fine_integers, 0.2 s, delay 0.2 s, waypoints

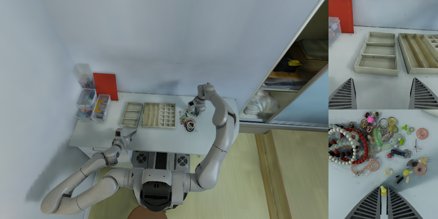R 589 -269 15, 1 -2 -100, 92 39 0, 12. L 374 258 68, 78 -4 -63, 0 -100 7, 119. Camera -165 -32 1220, 55 2 -84, 6 -100 1
58915,-26852,1464,17279,25976,-157,1183,37383,25816,6839,27796,434,13307,11916

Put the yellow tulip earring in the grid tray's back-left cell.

58913,-26751,1448,17239,26080,-215,300,37382,25815,6839,27796,434,13307,11915
